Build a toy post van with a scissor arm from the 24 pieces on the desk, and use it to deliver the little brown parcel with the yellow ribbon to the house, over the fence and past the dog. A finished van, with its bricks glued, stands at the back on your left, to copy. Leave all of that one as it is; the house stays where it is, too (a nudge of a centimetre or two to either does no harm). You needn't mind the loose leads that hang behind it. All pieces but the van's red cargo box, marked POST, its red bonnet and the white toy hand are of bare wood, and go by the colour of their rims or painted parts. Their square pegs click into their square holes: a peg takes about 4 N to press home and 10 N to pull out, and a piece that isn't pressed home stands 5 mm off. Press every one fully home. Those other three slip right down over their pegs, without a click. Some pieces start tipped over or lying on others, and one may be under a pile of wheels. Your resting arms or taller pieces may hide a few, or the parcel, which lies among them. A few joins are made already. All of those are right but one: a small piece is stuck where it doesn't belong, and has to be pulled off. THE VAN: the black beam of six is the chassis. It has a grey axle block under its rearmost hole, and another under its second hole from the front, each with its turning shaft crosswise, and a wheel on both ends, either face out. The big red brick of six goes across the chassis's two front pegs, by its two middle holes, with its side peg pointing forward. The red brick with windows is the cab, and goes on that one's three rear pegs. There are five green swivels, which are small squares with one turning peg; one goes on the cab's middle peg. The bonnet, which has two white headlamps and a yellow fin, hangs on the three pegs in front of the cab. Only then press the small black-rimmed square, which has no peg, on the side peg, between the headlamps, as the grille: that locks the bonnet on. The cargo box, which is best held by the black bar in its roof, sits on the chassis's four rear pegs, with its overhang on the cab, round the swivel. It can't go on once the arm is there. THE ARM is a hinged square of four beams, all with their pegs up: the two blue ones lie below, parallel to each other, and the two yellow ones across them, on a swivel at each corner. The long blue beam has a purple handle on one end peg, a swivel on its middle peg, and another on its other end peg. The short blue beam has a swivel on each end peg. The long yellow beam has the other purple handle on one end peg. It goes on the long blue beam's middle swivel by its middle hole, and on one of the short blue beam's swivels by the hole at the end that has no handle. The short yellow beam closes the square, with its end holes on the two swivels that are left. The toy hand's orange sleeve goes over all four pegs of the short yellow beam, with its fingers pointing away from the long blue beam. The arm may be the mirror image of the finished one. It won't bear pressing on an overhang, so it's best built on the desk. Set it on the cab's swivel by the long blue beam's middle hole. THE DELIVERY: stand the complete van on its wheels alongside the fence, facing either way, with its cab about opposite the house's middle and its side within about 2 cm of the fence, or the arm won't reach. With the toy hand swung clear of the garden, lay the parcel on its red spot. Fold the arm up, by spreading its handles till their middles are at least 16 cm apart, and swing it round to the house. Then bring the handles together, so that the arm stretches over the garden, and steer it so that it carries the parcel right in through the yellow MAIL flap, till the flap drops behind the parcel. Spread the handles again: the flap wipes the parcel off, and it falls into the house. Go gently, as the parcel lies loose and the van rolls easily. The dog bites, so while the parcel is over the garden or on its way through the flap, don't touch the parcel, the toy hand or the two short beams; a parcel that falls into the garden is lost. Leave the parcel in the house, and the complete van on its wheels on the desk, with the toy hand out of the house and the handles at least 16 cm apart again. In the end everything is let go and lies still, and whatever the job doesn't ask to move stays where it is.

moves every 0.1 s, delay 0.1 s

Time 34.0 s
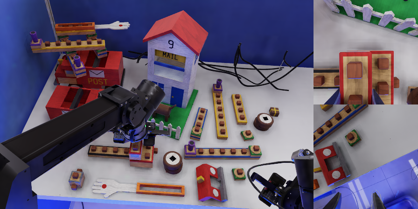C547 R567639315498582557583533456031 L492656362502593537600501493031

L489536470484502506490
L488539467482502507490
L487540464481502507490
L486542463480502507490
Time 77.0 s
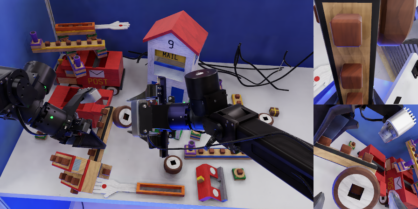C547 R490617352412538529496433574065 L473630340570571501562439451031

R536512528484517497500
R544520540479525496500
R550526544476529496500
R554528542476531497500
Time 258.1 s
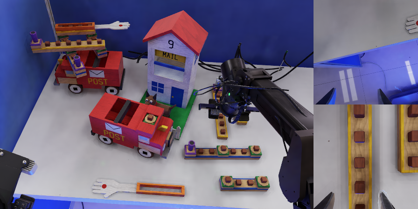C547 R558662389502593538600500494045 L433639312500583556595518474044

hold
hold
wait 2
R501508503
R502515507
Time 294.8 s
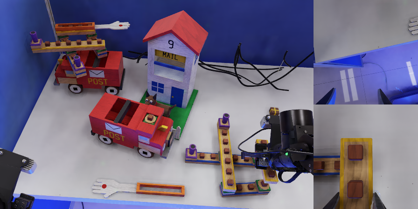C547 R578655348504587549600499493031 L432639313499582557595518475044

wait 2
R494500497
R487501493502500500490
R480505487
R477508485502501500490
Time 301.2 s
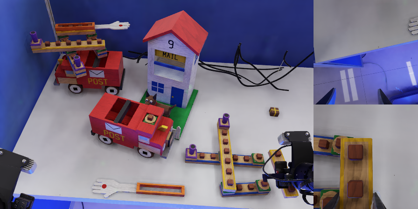C547 R586656339496581558600500507031 L432639313499582557595518475044

R484501514
R481502518
R480504519
R482507518501500500490
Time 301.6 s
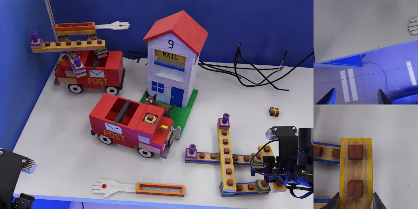C547 R579657344496582557600500508031 L432639313499582557595518475044

R490508512
R497507507
R501503504
R500502502
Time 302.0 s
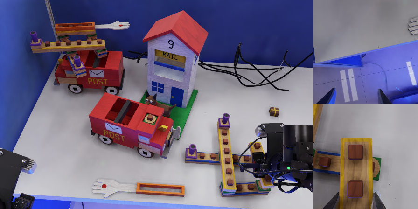C547 R576659348496581558600500508031 L432639313499582557595518475044

R500502500
R500502500
hold
hold
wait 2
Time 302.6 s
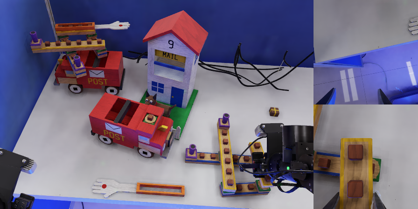C547 R576660348496581558600499508031 L432639313499582557595518475044

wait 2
R500502500
R500504500
R500505500
R500505501
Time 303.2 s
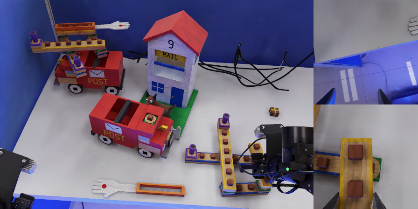C547 R576661348496581558600499508031 L432639313499582557595518475044

R500503500
hold
hold
hold
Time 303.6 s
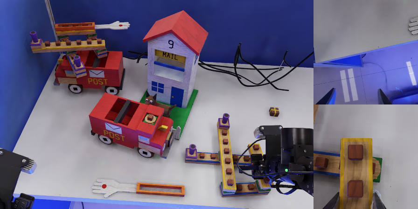C547 R576662348496581558600499508031 L432639313499582557595518475044

R501500499500502501490
R501500498500504501490
R502500496500505500490
R503500495500506500490
R504500494500507500490
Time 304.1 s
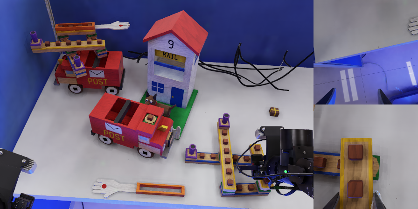C547 R576662347498581558600500503031 L432639313499582557595518475044

R504500493500508500490
R503500494500507500490
R503500495500505501490
R502500497500503500490
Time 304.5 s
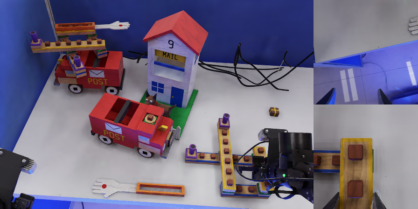C547 R577662345503581559600500495031 L432639313499582557595518475044

hold
hold
hold
hold
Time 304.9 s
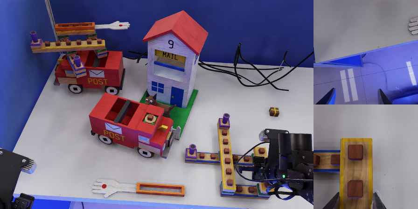C547 R577662345504581559600500494031 L432639313499582557595518475044

hold
R502500499
R502501498
R502502498498500500490
R501502499
R501503499496500501490
R501503500496500501490
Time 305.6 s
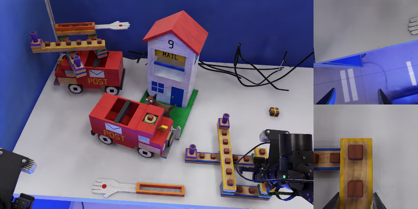C547 R578662345504582558600500493031 L432639313499582557595518475044

R501503500495500501490
R500503500496500500490
R500503499496500500490
R501502500
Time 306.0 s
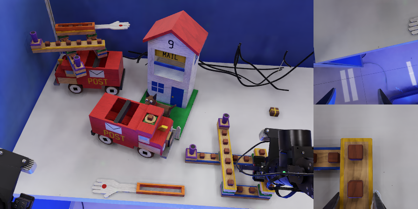C547 R578663345504584554600500493031 L432639313499582557595518475044

hold
hold
hold
hold
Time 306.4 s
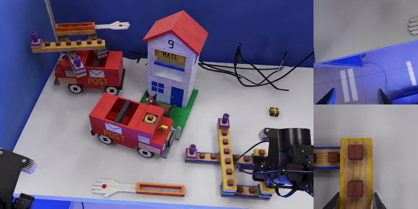C547 R578663345503585553600500493031 L432639313499582557595518475044

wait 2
R500504496498500500490
R500507493496500500490
R499510489494500501490
R499514485493499501490
R499518481491499501490
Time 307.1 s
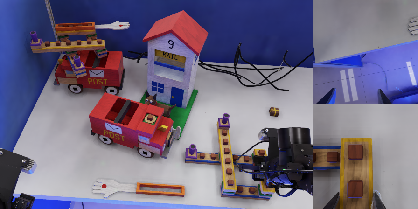C547 R578663345503585552600500493031 L432639313499582557595518475044

R499521477489500500490
R499524473487500500490
R499526470485500500490
R499529466483500501490
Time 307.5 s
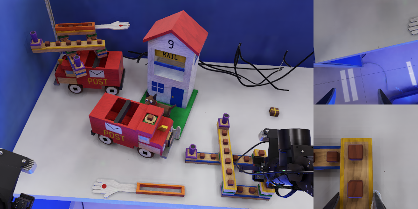C547 R578664345503585553600501493031 L432639313499582557595518475044

R499532462482500501490
R498532460481500501490
R498534458480500501490
R498534458480500501490
R498532459480500501490
R498531459480499501490
R498532459480500501490
R498531459481500501490
R498531459481500501490
R498532459480500501490
R498532459480500501490
R498526466484500501490
R499520473487500501490
R499512484492500500490
R499505494497500500490
R500502499499500500490
R501499502501500500490
R500499502501500500515
R500500501501500500515
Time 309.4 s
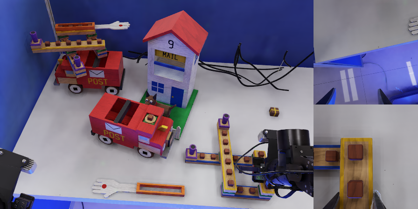C547 R578664344503585552600500494031 L432639313499582557595518475044

R500500501501500500513
hold
hold
hold
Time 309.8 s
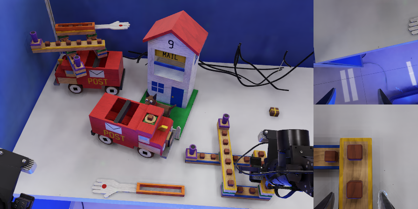C547 R578664344504585552600500493045 L432639313499582557595518475044

hold
R499493496
R499486492
R499475487
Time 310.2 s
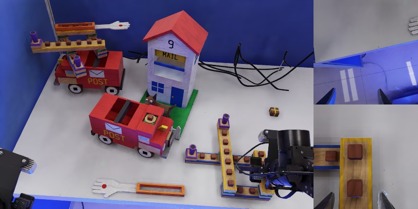C547 R578663344504585553600500493045 L432639313499582557595518475044

R499469483
R491468491497504505500
R484472499495508509500
R463481506489521518500
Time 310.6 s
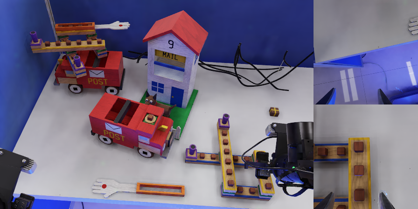C547 R577651341503585553600503490045 L432639313499582557595518475044

R446488509484533526500
R434494506480542528500
R432497500478546525500
R431500492477548520500
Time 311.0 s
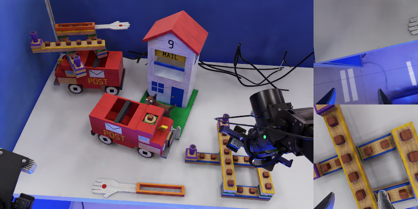C547 R556646346495593537584524452045 L432639313499582557595518475044

R432503487477549516500
R434506479477550510495
R436508474478550505495
R446512471481546500500
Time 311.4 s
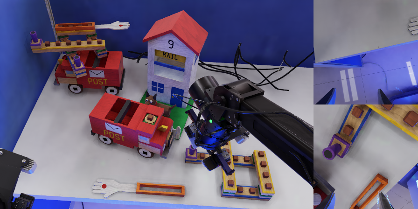C547 R528647343492598516539517410042 L432639313499582557595518475044

R455515471484542497500
R475523479490528497500
R490530487494516497500
R499526495497507498500
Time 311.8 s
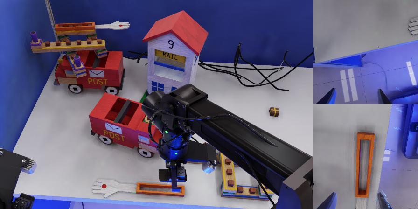C547 R512654335498600502499501400040 L432639313499582557595518475044

R501521498499503499500
R501510498
R501503498
R501500498
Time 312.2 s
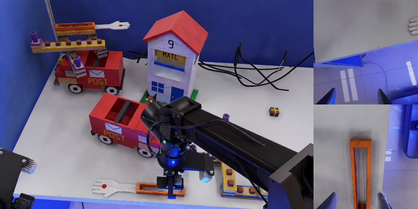C547 R512661335498600501495501400040 L432639313499582557595518475044

R502500497
R502500497
R502500497
R502500498
hold
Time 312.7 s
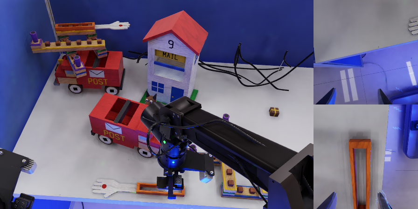C547 R513661334499600500494500400040 L432639313499582557595518475044

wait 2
R501508499
R501516499
R500523501
R499527502500500501500
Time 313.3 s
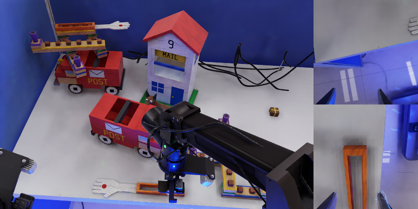C547 R513665333500600499494499400040 L432639313499582557595518475044

R499524503
R499517503
R498508502501500501460
R498504501500500501460
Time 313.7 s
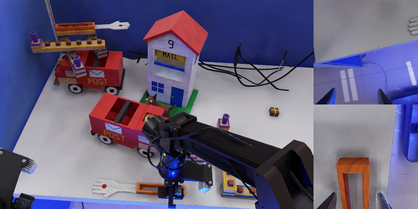C547 R514672333500600499494499400033 L432639313499582557595518475044

R499502501500499501475
R499502501500499501476
R499502501500500501476
R499502501
R499501501
R499501501
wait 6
R499493501
R499485501
R500467501
R500452500
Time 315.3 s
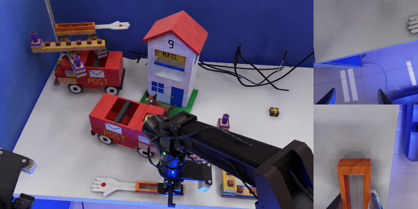C547 R513670334499600500494500400026 L432639313499582557595518475044

R508453502500494499490
R517463504499489499490
R538476513499475498490
R554482522499464499490
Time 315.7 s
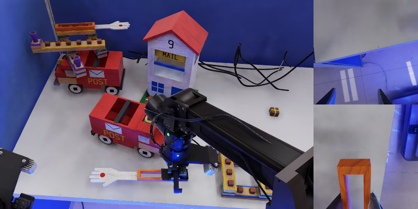C547 R516656337499600500504500400026 L432639313499582557595518475044

R564487525500455499490
R565491522501450500490
R566493516501448500490
R567494513501447500490
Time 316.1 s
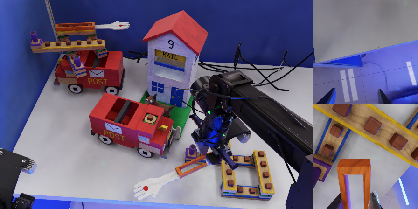C547 R541653346500600499552499415026 L432639313499582557595518475044

R567495509501447499490
R567496505501447499490
R560497501501452500490
R553498498501457500490
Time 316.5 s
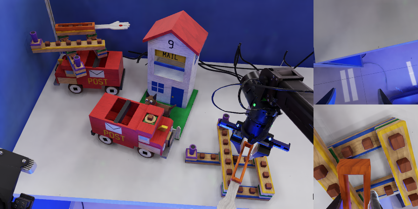C547 R567654349500600498592499460026 L432639313499582557595518475044

R532501498501471500490
R514504499501483500490
R502502500501492500490
R501498500501497500490
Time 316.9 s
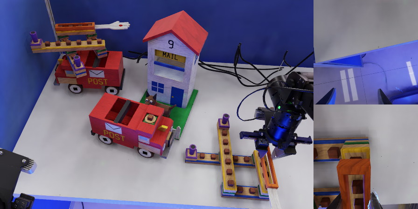C547 R578656349500600498600500491026 L432639313499582557595518475044

R500496500
R500496500
R500496500
R500496500
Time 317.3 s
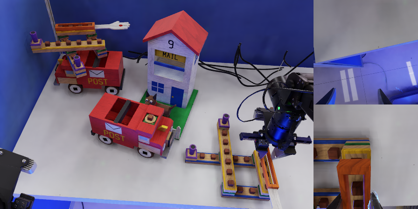C547 R578656349500600498600500493026 L432639313499582557595518475044

R500497500
hold
hold
hold
